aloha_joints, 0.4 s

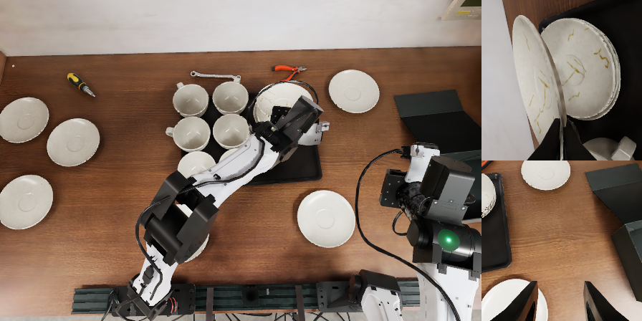R joints -14 48 52 -52 -1 -4, 242 -305 241, 65 -15 -74, -18 -98 4, 36. L joints -45 122 96 -27 -23 60, 436 -84 134, 67 -11 -74, -73 8 -68, 3. Camera 31 24 920, 35 1 -94, -2 -100 -1
[-0.787, 2.125, 1.671, -0.465, -0.407, 1.054, 0.04, -0.241, 0.830, 0.905, -0.916, -0.019, -0.068, 0.37]

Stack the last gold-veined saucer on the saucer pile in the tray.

[-0.784, 2.141, 1.668, -0.395, -0.448, 1.031, 0.00, -0.241, 0.830, 0.905, -0.916, -0.019, -0.068, 0.38]
